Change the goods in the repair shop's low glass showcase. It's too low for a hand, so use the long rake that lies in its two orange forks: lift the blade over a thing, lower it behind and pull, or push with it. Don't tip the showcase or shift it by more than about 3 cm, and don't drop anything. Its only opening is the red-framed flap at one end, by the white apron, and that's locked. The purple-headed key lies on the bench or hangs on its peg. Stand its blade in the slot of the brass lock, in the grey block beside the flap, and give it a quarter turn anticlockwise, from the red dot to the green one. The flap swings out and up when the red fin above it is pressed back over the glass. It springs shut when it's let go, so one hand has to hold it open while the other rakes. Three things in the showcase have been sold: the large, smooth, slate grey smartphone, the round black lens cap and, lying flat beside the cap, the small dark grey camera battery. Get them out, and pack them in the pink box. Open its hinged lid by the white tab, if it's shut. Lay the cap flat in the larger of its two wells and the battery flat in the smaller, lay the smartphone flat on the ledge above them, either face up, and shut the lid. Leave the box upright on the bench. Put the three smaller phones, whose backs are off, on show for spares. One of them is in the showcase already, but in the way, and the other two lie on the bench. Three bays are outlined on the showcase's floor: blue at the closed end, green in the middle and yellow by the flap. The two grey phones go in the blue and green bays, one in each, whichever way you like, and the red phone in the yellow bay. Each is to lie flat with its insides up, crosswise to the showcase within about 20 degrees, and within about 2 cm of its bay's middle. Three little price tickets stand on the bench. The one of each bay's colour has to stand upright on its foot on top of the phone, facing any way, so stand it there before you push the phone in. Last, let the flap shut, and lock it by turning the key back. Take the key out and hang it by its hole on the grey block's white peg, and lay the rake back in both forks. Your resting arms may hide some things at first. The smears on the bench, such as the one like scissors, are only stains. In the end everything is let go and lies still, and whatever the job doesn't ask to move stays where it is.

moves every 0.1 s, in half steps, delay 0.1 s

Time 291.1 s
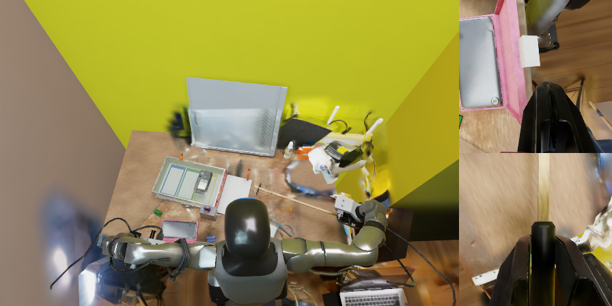C560 R597761334470595513541500591018e588701294 L428761300545589493484500401000e432691291

L495518484494500502500
L494516485494498502500
L495516484494498502500
L495512484494500502500
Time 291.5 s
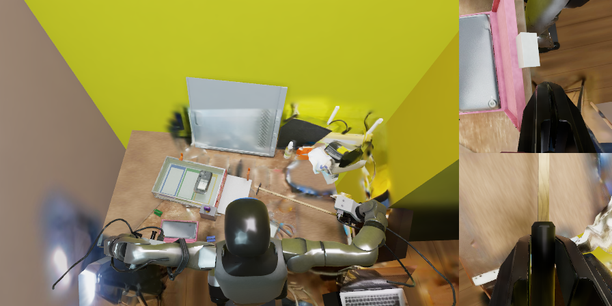C560 R597761334470595513541500591018e588701294 L428763300545589493484501401000e431693291

L495512484492500503500
L496512485494500502500
L498514487494500502500
L496514485
